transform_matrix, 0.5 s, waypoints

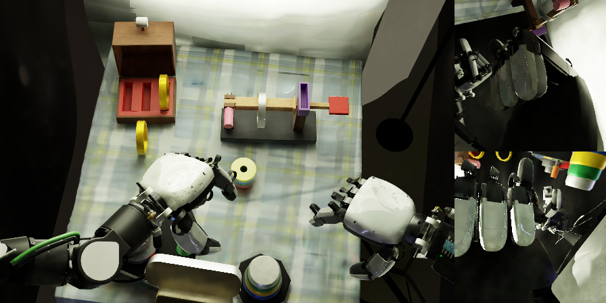R 319 -204 61, -39 65 -65, -70 -67 -25, 79, tips 40 125 69, 42 18 77, 27 75 4, 41 71 -10, 53 70 -27. L 325 -13 115, -11 -70 -70, 97 -23 7, 67, tips 15 -118 84, 16 -26 86, 19 -74 17, 37 -73 8, 51 -74 -6. Camera 11 -50 1016, 43 4 -90, 8 -100 0
right matrix: 0.598 -0.700 -0.390 0.319 -0.355 -0.668 0.654 -0.204 -0.718 -0.253 -0.648 0.061; gripper: 0.079; thumb: 0.040 0.125 0.069; index: 0.042 0.018 0.077; middle: 0.027 0.075 0.004; ring: 0.041 0.071 -0.010; little: 0.053 0.070 -0.027
left matrix: 0.210 0.972 -0.110 0.325 0.675 -0.225 -0.702 -0.013 -0.707 0.073 -0.704 0.115; gripper: 0.067; thumb: 0.015 -0.118 0.084; index: 0.016 -0.026 0.086; middle: 0.019 -0.074 0.017; ring: 0.037 -0.073 0.008; little: 0.051 -0.074 -0.006

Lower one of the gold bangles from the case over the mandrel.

right matrix: 0.599 -0.700 -0.390 0.319 -0.354 -0.668 0.655 -0.204 -0.718 -0.254 -0.648 0.062; gripper: 0.077; thumb: 0.040 0.126 0.069; index: 0.041 0.018 0.077
left matrix: 0.049 0.974 0.222 0.467 0.960 0.016 -0.279 0.121 -0.275 0.227 -0.934 0.100; gripper: 0.073
